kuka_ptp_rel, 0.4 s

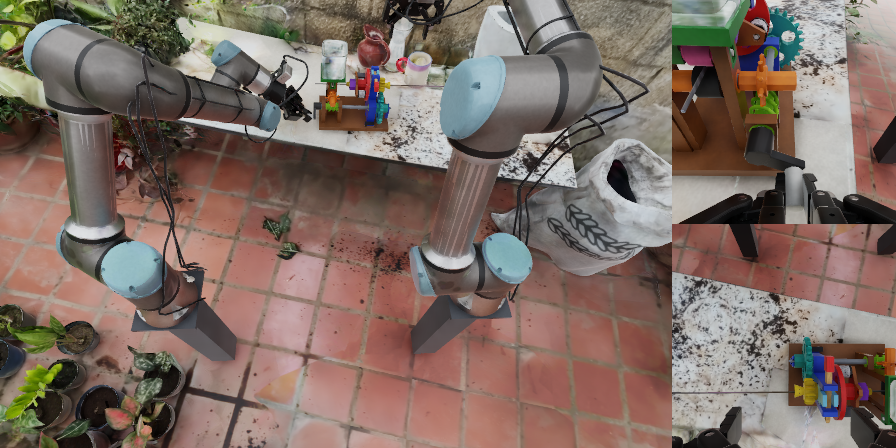R joints 93 -75 69 -84 -88 4, 593 -240 313, 0 3 -100, 2 100 3, 87. L joints 59 -60 106 -161 -126 -129, 557 40 68, -2 -69 -73, -100 2 1, 17. Camera -341 3 944, 49 -4 -87, -4 -100 2

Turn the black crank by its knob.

R: GRIP(87.6)
L: PTP_REL {A1 0.41, A2 1.02, A3 -0.87, A4 0.13, A5 -0.18, A6 0.46}
L: GRIP(0.0)
